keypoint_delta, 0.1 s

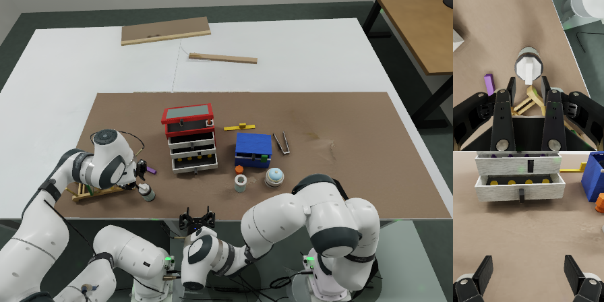R -129 1057 341, -4 46 89, 100 -1 5, 83. L -373 967 424, 0 100 0, -49 0 -87, 38. Camera 1130, -1 86 51, 100 1 0

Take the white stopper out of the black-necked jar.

R500500500496500500505500500 L500507500498499496503499504
